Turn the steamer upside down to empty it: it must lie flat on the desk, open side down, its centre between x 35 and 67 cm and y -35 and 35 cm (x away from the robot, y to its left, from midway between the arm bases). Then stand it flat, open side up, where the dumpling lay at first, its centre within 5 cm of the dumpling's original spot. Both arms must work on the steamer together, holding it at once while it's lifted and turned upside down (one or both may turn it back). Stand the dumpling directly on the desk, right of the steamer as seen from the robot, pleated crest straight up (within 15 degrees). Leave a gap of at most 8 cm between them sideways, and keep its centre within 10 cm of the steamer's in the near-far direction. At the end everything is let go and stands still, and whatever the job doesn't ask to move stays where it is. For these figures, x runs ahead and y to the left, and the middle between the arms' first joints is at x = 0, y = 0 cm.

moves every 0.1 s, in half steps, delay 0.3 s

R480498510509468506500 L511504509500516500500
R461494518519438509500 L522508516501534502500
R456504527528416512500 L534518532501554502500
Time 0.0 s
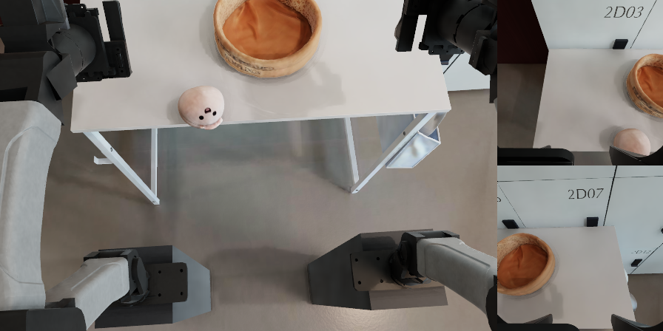C572 R564638350495563578600502505074 L440643341496568573600500506073

R454520529531406509500 L540528545500566503500
R452540533536402509500 L545540559501576502500
R451550538540402508500 L552544564506582501500
R451564541544404510500 L556546570513586498500
R453568541547408510500 L560546575518586497500
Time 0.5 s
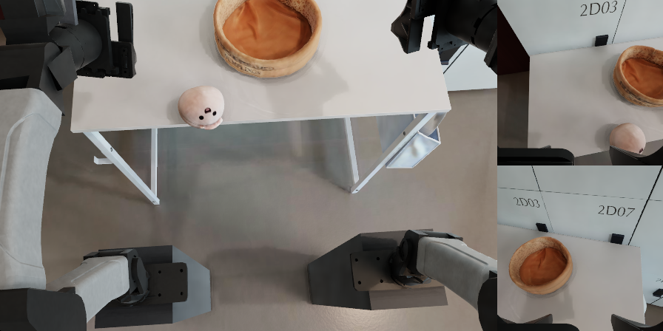C572 R561638355466551579593505537074 L444646345512569572599500484073

R453570544550414511500 L562548578522586494500
R456570545551420512500 L564548582526584491500
R457574543549430513500 L566552581531582488500
R460578544548436515500 L566552581533580484500
R465574550545448514500 L567554578537578480500
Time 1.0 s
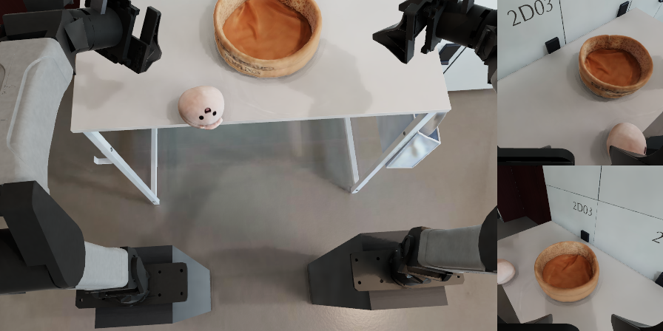C572 R555651364426532559562498579074 L453658358545566560580500440073

R466568559542456514500 L568554577540576476500
R465562565534468510500 L569556574543572474500
R459560567528476507500 L567558572543568471500
R458560558520486503500 L562558568540556471500
R459564552511494502500 L560558565539546472500
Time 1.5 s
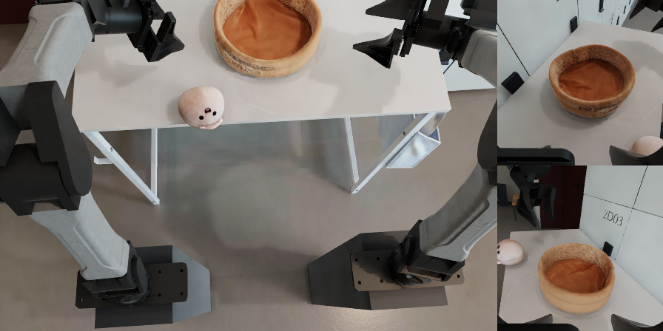C572 R550669373409517538536487592074 L462669372572554544549504413073

R456568532502496503500 L562560541524532478500
R455574520495498504500 L564562523512522486500
R468556511 L550542508506514491500
R485536506 L532522504504510495500
R498518504 L516510501501506494500
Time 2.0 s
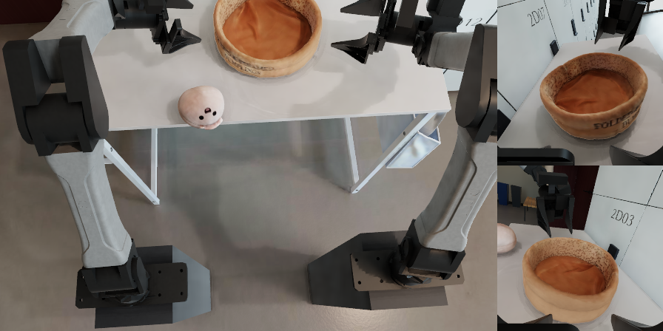C572 R541683384405510529527479594074 L472684387590534527522518404073

R501516502 L507510500
R502520499 L505516496
R503522498494502499500 L506518495
R502522496494502499500 L504518495
R501520494494502499500 L502512496
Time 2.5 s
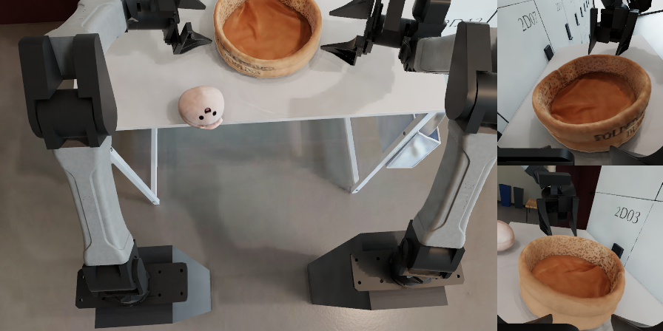C572 R538686385405509528526478594074 L477686388592532524518521404073

R501516494 L502504499
R501510494
R501508494
R499506496
R499504496
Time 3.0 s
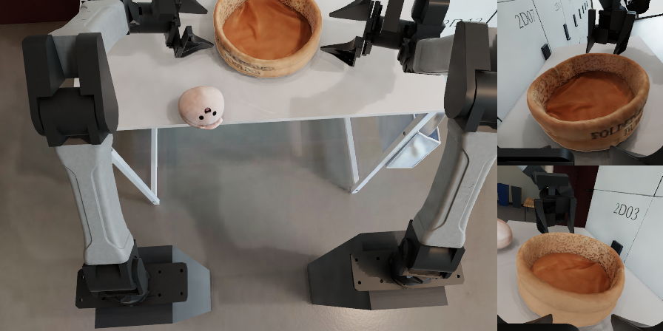C572 R538688385405510529527480594074 L477688388592531523518519403073

R500504497
hold
hold
hold
hold
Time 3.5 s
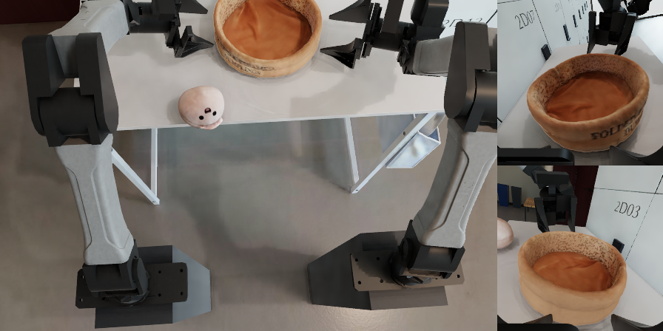C572 R538689385405511529527481594074 L477688388592531523517519403073

R488498501 L512500499
R477498499 L525500497
R463498497500496500500 L540498491500502500500
R454496494501494502500 L551500482498504497500
R450490489500490503500 L557494473494508495500
R453488483501486504500 L558482470494512492500
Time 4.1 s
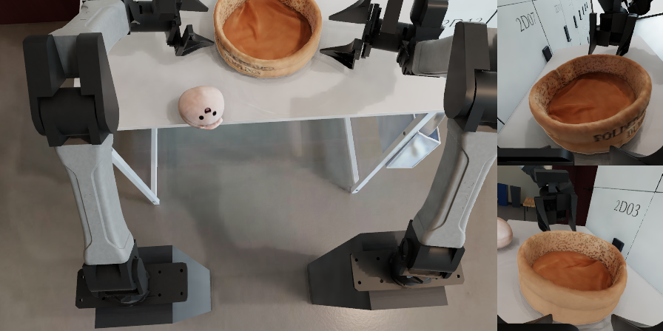C572 R537689384405511530527481594074 L479688389593530523517521404073

R449488478499482506500 L561478465495514489500
R444488474501480504500 L566478462493516490500
R445488476501480504500 L565478460493516490500
R447488474499480506500 L565476460493518490500
R447488474499480506500 L565478460493516490500
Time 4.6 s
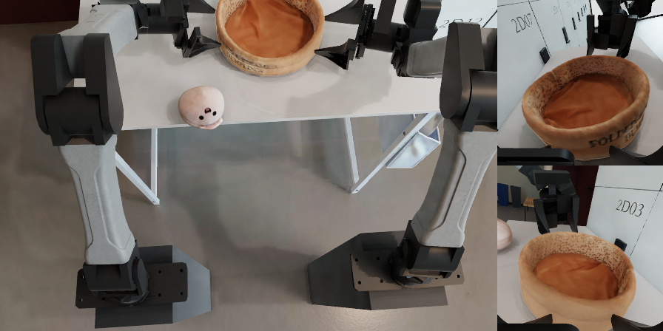C572 R535690385405511530527481594074 L482689388593529522517521404073

R447488474501480504500 L565476460493516490500
R447488474501480504500 L565478460493516490500
R447488474499480506500 L565478460493518490500
R447488474499480506500 L565476460493518490500
R447486474501480504500 L565478460493518490500
R446470473496480508500 L566464455489518488500
R443454470491480509500 L567450449482518486500
R443436470485478513500 L566432445473518483500
R443416470482478516500 L566416442466518480500
R446398473475478520500 L568400443457518475500
R448384476472478523500 L569394442449520470500
R453374480466478528500 L573390444440518465500
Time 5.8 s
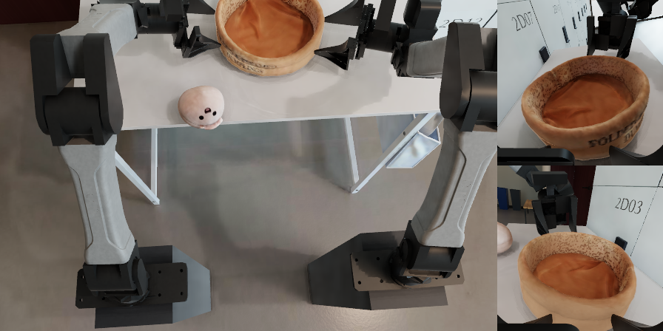C572 R535690384405511530528488595074 L481688388593530522517517403073

R460368479461478528500 L576400442427518461500
R468366476458480531500 L580430440417516461500
R475372476455484530500 L582452440409514463500
R482380476454488529500 L586464442406512467500
R489388478453492527500 L590462447409510470500
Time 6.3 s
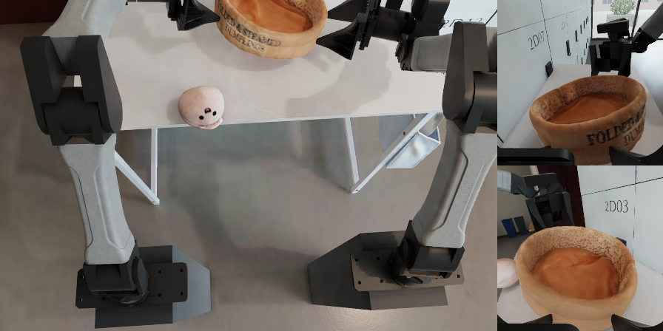C572 R535681384405506530530519593074 L483669390595524518519500402073

R496400481452496525500 L598458451416508472500
R504410482450500524500 L600456454421506476500
R509418481449502522500 L604464449421502480500
R509426479448504520500 L604454446425500485500
R510430473447506519500 L606446448429498490500
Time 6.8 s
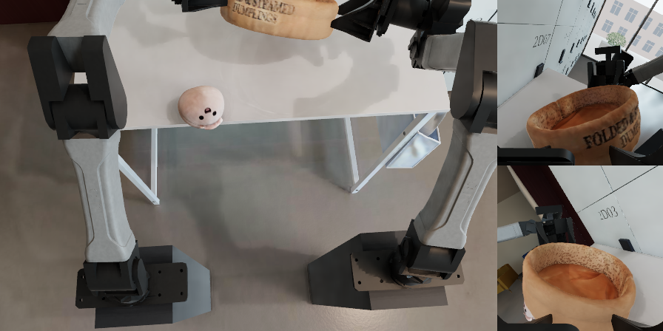C572 R540669381405499531525556579074 L487663389598514514519456412073

R512436469444508518500 L605442451430496496500
R514446465441508518500 L607446449430498499500
R515456462439508518500 L607456447425500503500
R515464459435508515500 L608464444425504505500
R515470457432508515500 L609464446425506505500
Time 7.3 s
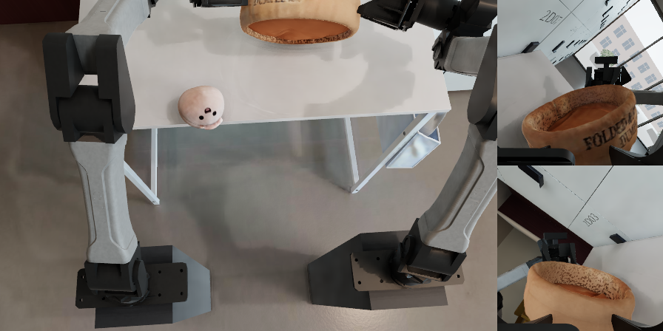C572 R550663379410500543524582551074 L497663384598512514518420442073

R515474452432510515500 L611466449426506507500
R515480452431512513500 L611480449425508505500
R515488457431514511500 L613494445422510505500
R516488461431514508500 L614500442421510503500
R515486462434512504500 L614500442421506503500
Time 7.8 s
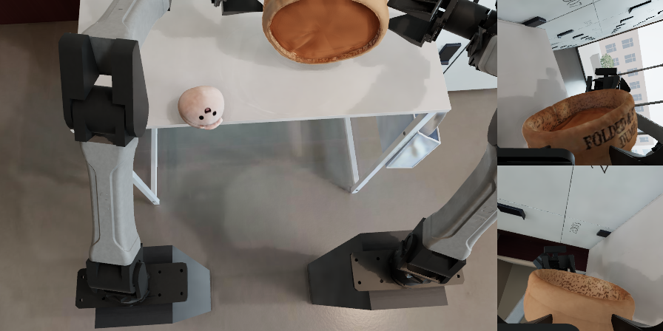C572 R561659374416510554520597513074 L508658381597519512521405476073

R513484461435512503500 L613498445422504502500
R509486459434512501500 L611500449424498504500
R507490455434512501500 L610504450426494507500
R504496458431510501500 L605512451427492509500
R501502457431508501500 L603520447428490513500
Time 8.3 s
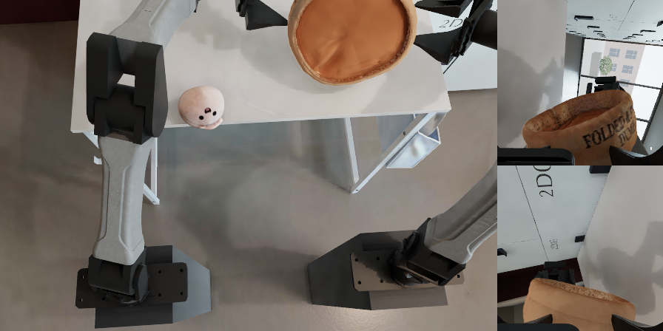C572 R572661371425528560517596475074 L519660378597524506523403511074

R498512460428508500500 L600526447427488516500
R495520459425508503500 L594532446428486520500
R488524459422508502500 L589538445428486523500
R483526460422508502500 L585542443427488526500
R478526459424508501500 L579546445427490529500
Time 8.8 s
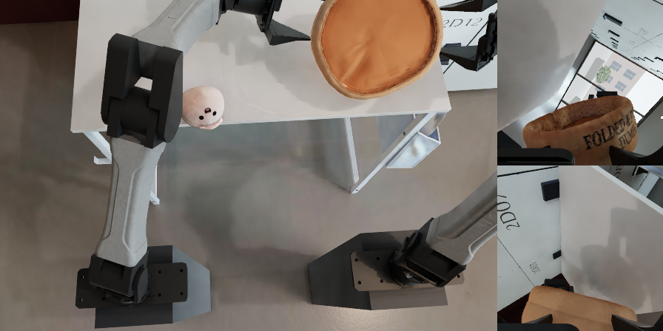C572 R585662368438557555516577438074 L531665374595532503526419553074

R473528460421506500500 L573552447428492533500
R468528469427504501500 L567558453434492535500
R462528478433504499500 L561560455439490539500
R452532488448500500500 L553562461456490542500
R445534496462500503500 L549564469472492543500
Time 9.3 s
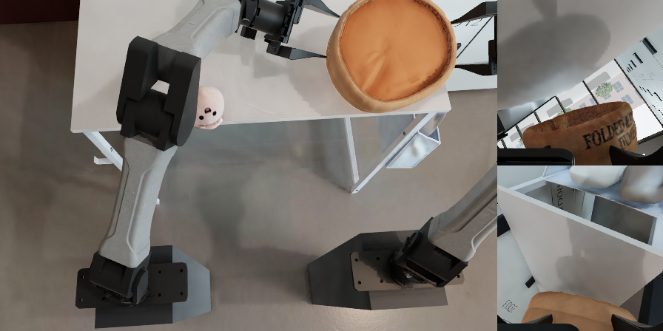C572 R593671365450580534514546412074 L539673370589545496529451582074

R440532499476498508500 L550558473488494538500
R437530502485496513500 L551552475500496534500
R430526496489494518500 L552538470503498525500
R427526491489494523500 L557528466505502516500
R427512491492494523500 L556512464502504506500
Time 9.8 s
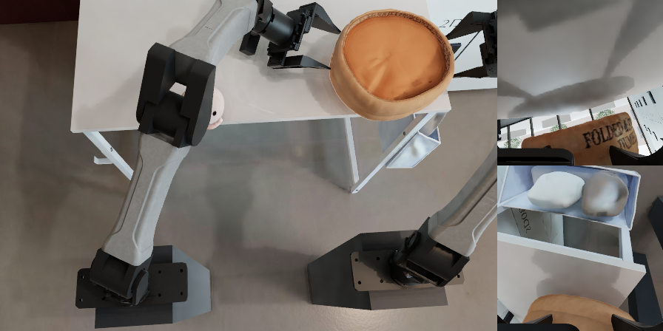C572 R596683365460591515513522403074 L541684370577563493530474592074

R426498490492492523500 L556502464
R426486490492492526500 L556496464499508496500
R425482493492492526500 L555490467500508493500
R425480493492492526500 L555490467500508493500
R425480493493492525500 L555488467500508493500
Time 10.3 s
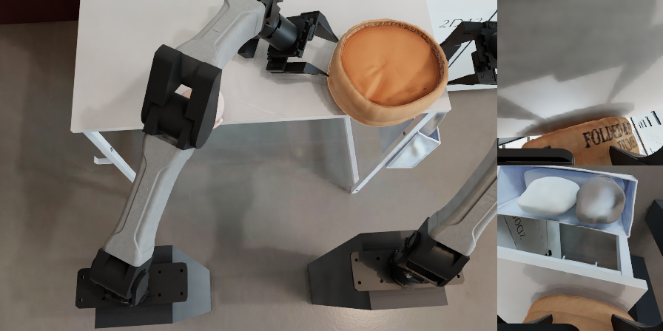C572 R596689365462591514513520403074 L541690369569573496530476592074

R425478493493492525500 L555486467500508493500
R425478493493492525500 L555486467500508493500
R425476493493492525500 L555486467501508492500
R425488493494494526500 L555498467500508493500
R424498494494494526500 L552512467498508494500
R443506497496494518500 L537514476497504500500
R464508499497496510500 L520512483495498504500
R481504501499496506500 L505506489498496507500
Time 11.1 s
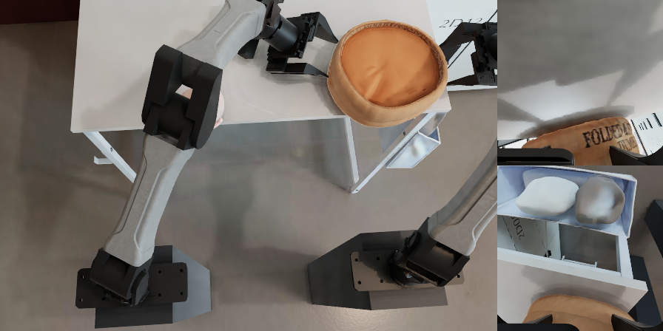C572 R596690365462591514513520403074 L541691369568573496530476592074

R498504501500498500500 L489504495495494511500
R507492502 L480496497495494511500
R516482501 L472486496497494510500
R519474513501490494500 L461456487493496510500
R522470524505484486500 L451426474488498511500
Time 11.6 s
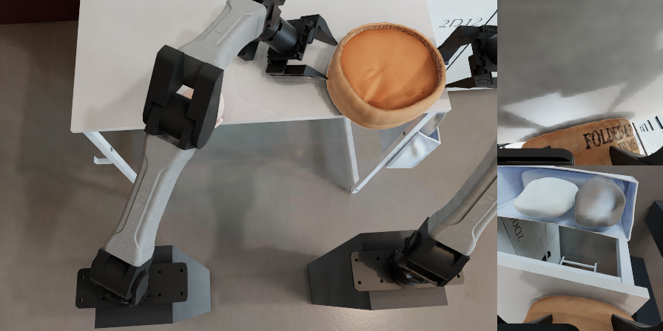C572 R596692365462591514513520403074 L541693369567574496531478593074

R518476521506486488500 L439380470493500510500
R508486511504490492500 L433342469500500507500
R501494502500494497500 L422324458513508508500
R500496503 L412326443523516511500
R500494507 L401360431537534520500
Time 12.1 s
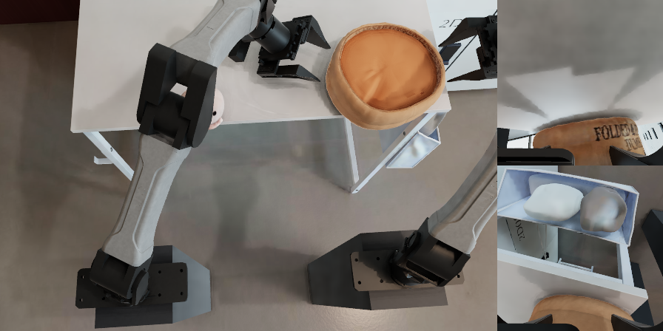C572 R599689367464593513519520404074 L536690366564576491531486594074

R501492512 L395400423546548533500
R502492513 L396444425552560544500
R500494510 L397464429558568549500
R499498506 L401470439562576551500
L402466443565578552500
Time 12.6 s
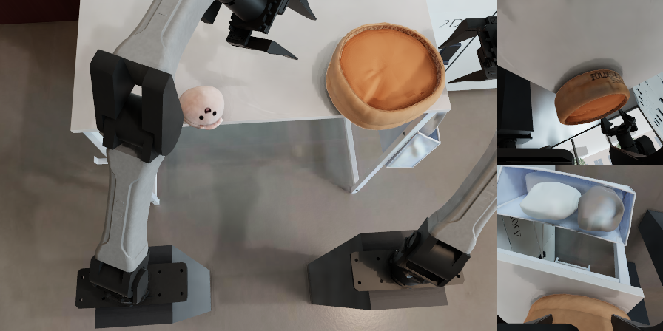C572 R599689366464593510521519404074 L522659360561579498542469585074

L405470448564582555500
L411478449561584557500
L416490450555586562500
L418502456552586564500
L420508464551586567500
